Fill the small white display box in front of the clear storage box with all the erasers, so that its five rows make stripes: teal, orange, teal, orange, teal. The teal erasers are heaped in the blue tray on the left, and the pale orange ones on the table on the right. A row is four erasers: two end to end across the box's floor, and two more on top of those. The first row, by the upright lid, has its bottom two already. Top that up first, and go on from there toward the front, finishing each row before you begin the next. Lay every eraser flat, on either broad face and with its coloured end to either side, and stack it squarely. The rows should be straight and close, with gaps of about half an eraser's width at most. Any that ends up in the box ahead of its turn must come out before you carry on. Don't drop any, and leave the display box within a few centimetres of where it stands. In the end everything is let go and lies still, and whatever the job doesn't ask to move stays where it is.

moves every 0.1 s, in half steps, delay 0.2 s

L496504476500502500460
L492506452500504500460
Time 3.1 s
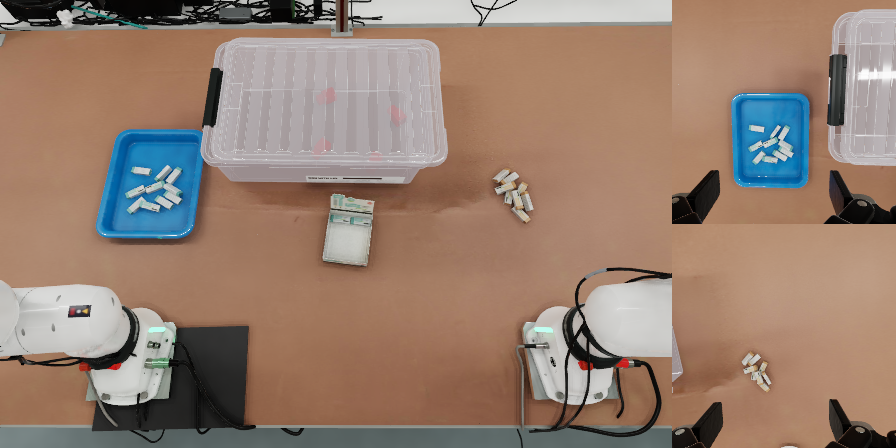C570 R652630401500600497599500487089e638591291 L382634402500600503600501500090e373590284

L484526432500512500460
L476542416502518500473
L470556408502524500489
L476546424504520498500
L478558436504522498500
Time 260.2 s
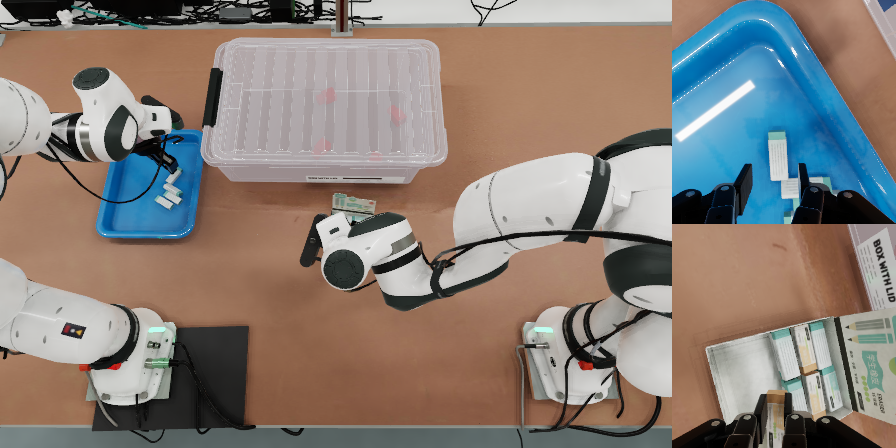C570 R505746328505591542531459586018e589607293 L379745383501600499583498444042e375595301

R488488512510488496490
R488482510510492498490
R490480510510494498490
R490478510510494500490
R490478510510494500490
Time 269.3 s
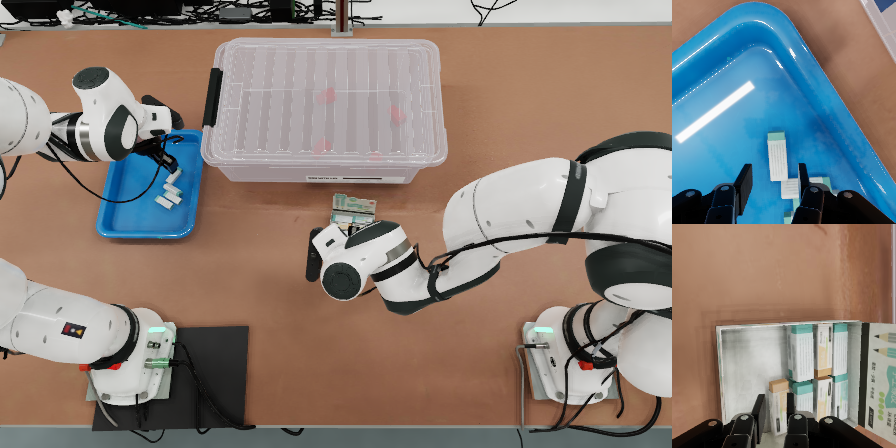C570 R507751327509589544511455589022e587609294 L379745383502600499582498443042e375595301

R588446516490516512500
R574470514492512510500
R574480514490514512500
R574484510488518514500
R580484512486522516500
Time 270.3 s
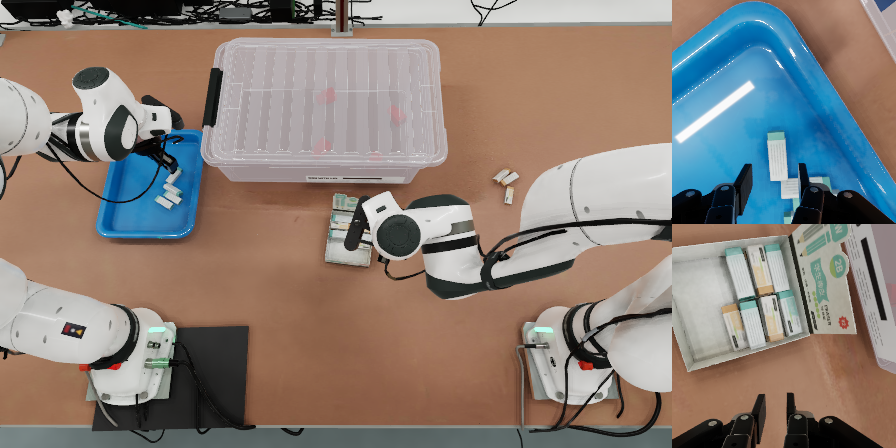C570 R531738331508595531534468589022e609595287 L379745383502600499582498443042e375595301

R568478524492520514520
R570480524490522516520
R578480526488524516518
R564482526492518514505
R566482530494520514500
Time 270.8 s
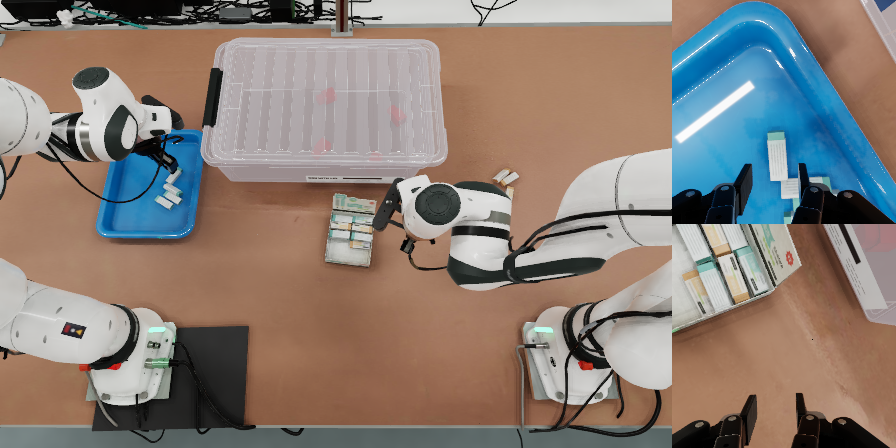C570 R546736334507598521549479585039e618592282 L379745383502600499582498443042e375595301

R568484532492522514500
R576484534490524514500
R562484534492520512500
R562486538492522510500
R564488538492524510500
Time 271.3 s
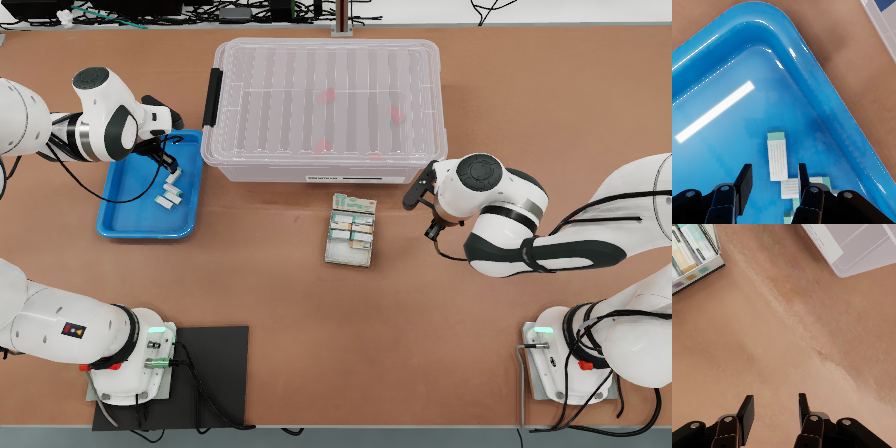C570 R561735338504599511561489578042e625590278 L379745383502600499582498443042e375595301

R574490542488526510500
R564490536492520508500
R566492540492520506500
R568492542494524504500
R576494546494526504500
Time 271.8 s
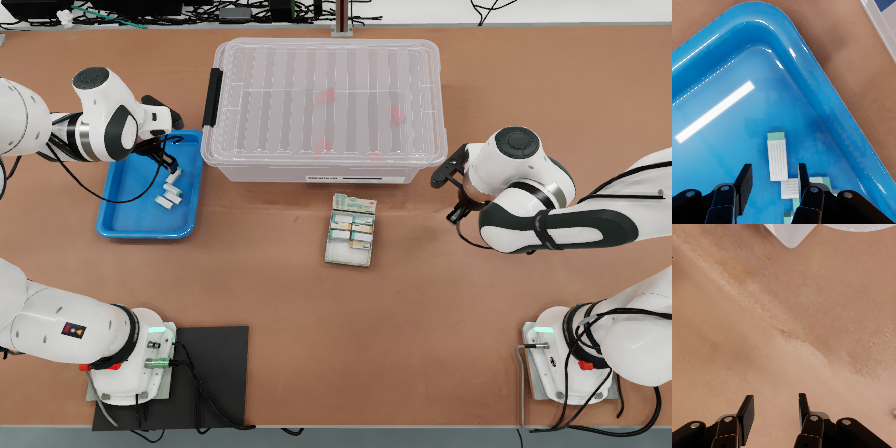C570 R575736344501600503572497569042e630589277 L379745383502600499582498443042e375595301

R562494540496522504500
R564496544498526504500
R566498546500534502500
R550498538500528502500
R556502542502532500500
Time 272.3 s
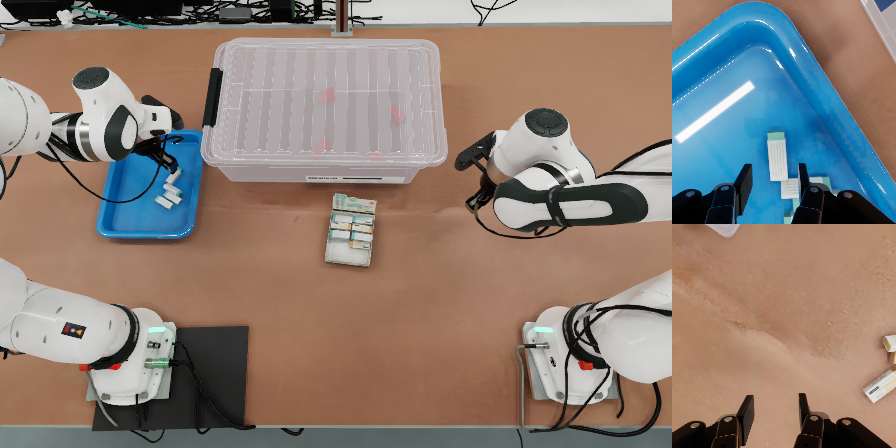C570 R588736351499600499582501557042e632589278 L379745383502600499582498443042e375595301

R562506546502536500500
R554508544502534500500
R560512550502538500500
R562518554502542500500
R560522556502548500500
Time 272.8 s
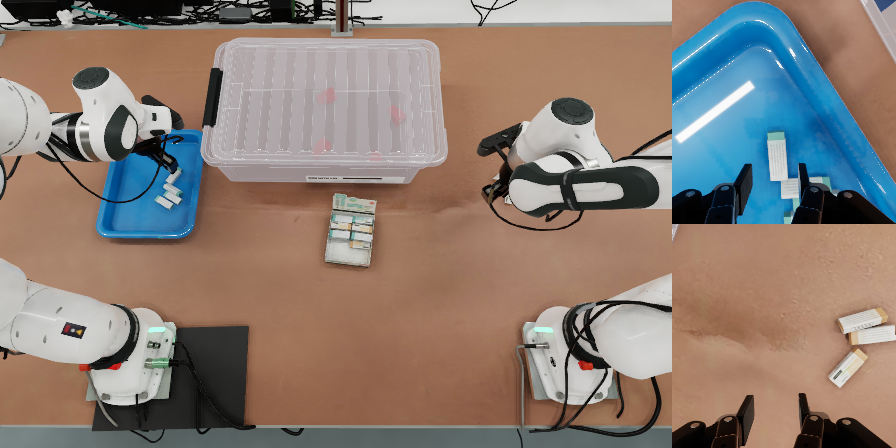C570 R599737356499600499591502542042e634589279 L379745383502600499582498443042e375595301

R558526558502550498500
R552528558502552498500
R544528558502552498500
R530524552502538498500
R526524550502538496500
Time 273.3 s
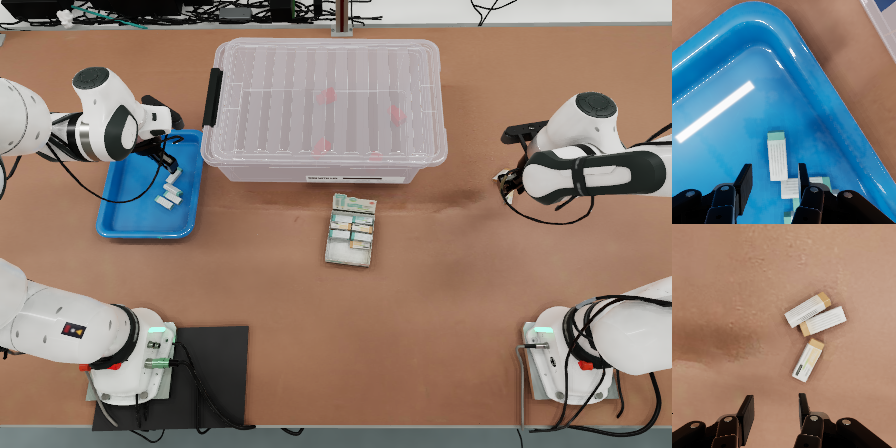C570 R610739361498600499599502516042e634590282 L379745383502600499582498443042e375595301

R522522548502538496500
R520520544502534498500
R518520544502534498500
R518522542502534498500
R518522542502536496500
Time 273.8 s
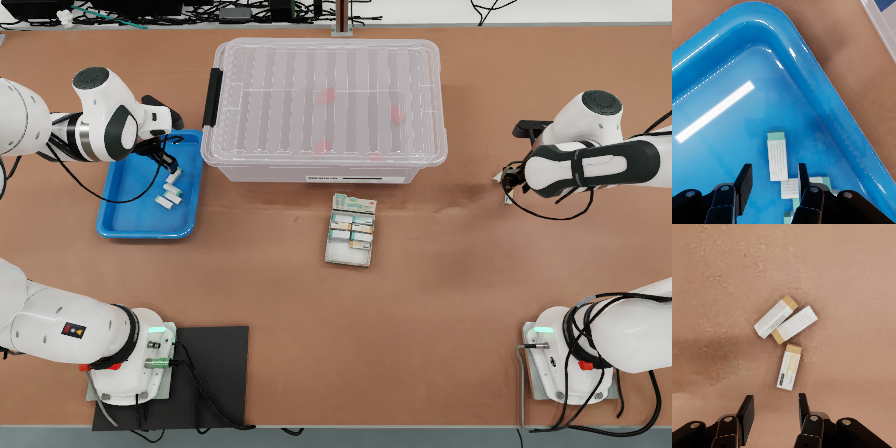C570 R615742364498600498600502496042e633590286 L379745383502600499582498443042e375595301

R514520538502528496500
R512522538504524496500
R510524536504520496500
R508524536504518498500
R508520534502514498500
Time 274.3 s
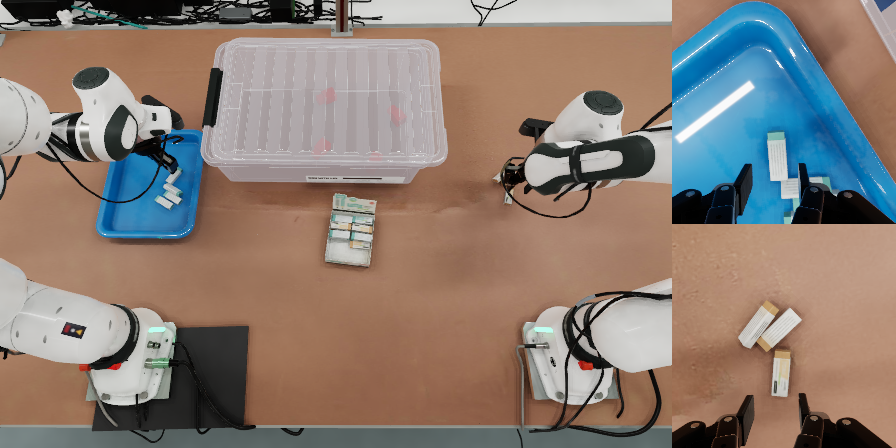C570 R617744365498600498598502481042e632591289 L379745383502600499582498443042e375595301

R506516532502510498500
R506512534502508496500
R506508534504508496500
R506508532504508496500
R506508528502506496500
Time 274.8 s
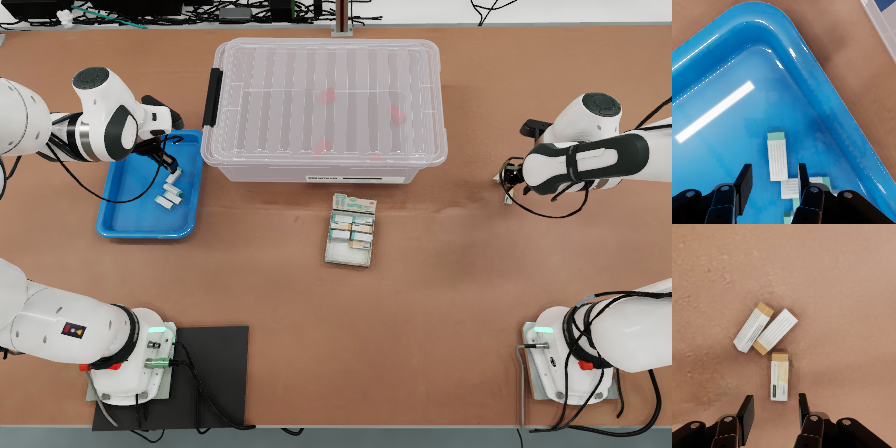C570 R617745366498600498597502477042e631592291 L379745383502600499582498443042e375595301

R506508518
R502506510
R500504504
hold
R498496496
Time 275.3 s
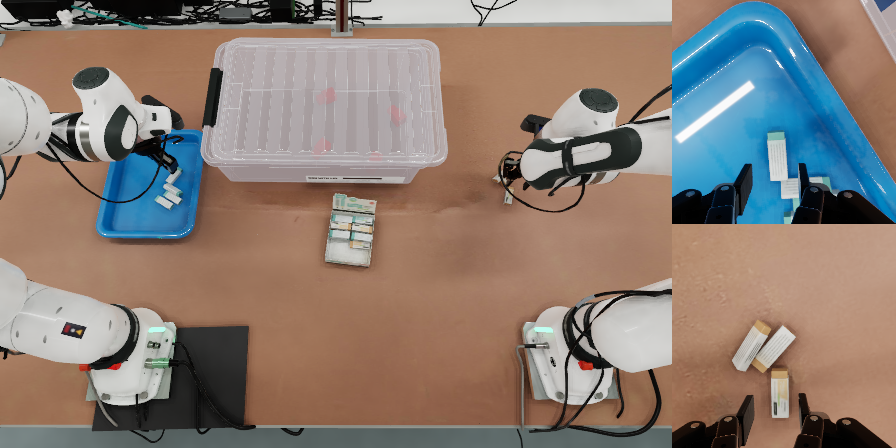C570 R618747370499600499596501473042e630593295 L379745383502600499582498443042e375595301

R498494496
R500494496
R500494496
R500494496
R500494496
